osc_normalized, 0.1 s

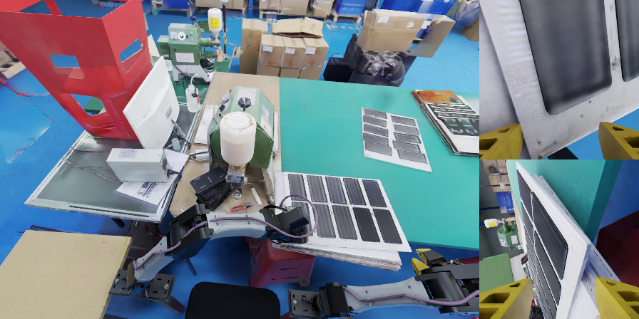R 177 -665 84, 87 28 -41, -39 -12 -91, 44. L 210 -227 73, 22 -54 -81, -13 -84 52, 53. Camera -127 -16 888, 65 4 -76, 10 -99 3

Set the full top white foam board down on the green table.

[-0.002, -0.001, -0.024, 0.000, -0.021, -0.034, 0.32, 0.000, 0.000, 0.000, 0.000, 0.000, 0.000, -0.14]
